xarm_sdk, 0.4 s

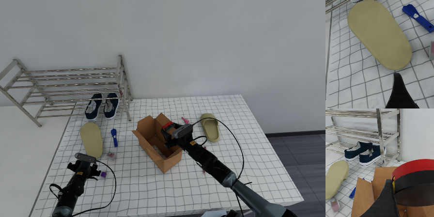R 337 -57 338, 80 58 -19, 58 -81 -5, 60. L 277 342 152, 79 13 -60, -15 -91 -39, 46. Camera -73 -9 926, 67 -3 -74, -4 -100 1
right.set_servo_cartesian([337.3, -56.7, 337.9, -164.2, -78.8, 19.9])
right.set_gripper_position(515)
left.set_servo_cartesian([277.0, 342.1, 152.4, -147.4, -44.2, -33.3])
left.set_gripper_position(395)

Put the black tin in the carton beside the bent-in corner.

right.set_servo_cartesian([351.0, -67.0, 334.9, -139.7, -72.8, -9.0])
right.set_gripper_position(171)
left.set_servo_cartesian([281.2, 381.7, 132.1, -139.8, -43.9, -35.6])
left.set_gripper_position(391)
